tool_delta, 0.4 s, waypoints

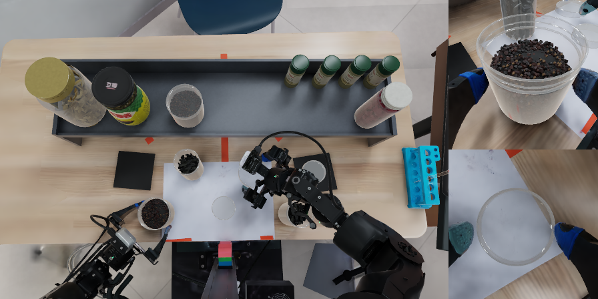R 70 832 108, -43 86 26, 51 0 86, 83. L -179 806 -1, 66 21 72, 74 0 -67, 83. Camera 848, -1 98 20, 100 1 0

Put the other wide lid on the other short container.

R506493496503497499482 L503504504493500502479
